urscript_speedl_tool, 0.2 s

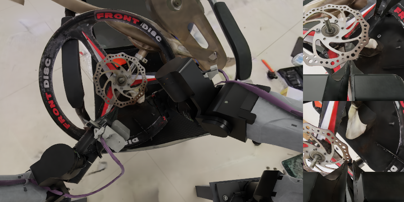R 23 441 215, -29 76 58, 44 64 -63, 8. L -80 460 187, 51 5 86, 73 51 -46, 2. Camera 1044, 4 90 42, 100 -5 0

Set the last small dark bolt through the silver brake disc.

speedl(in_tool([-0.066, -0.073, 0.003, -0.09, -0.19, 0.28]), a=5) # right
rq_move(255) # right
speedl(in_tool([0.000, 0.000, 0.000, 0.00, 0.00, 0.00]), a=5) # left
rq_move(249) # left
